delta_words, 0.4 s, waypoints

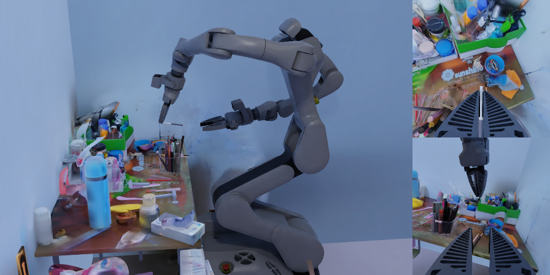R -9 697 2064, -96 17 -22, -25 -18 95, 36. L -205 643 1994, -32 93 18, 21 -12 97, 5. Camera 838, 0 34 94, 100 0 0

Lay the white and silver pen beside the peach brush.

R tipaway 0 close 1 L right 11 down 118 away 16 tipnear 8 ccw 5 tipright 1 close 5
